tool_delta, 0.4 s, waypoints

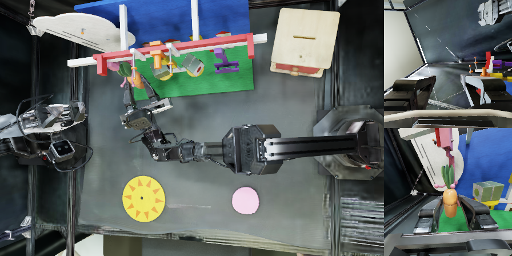R -336 723 171, -31 -13 94, 95 5 32, 37. L -404 536 75, 87 -48 8, 45 86 24, 40. Camera 875, -23 97 5, 97 23 0

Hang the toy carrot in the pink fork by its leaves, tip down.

R498501499500499498463 L500500500500500500501
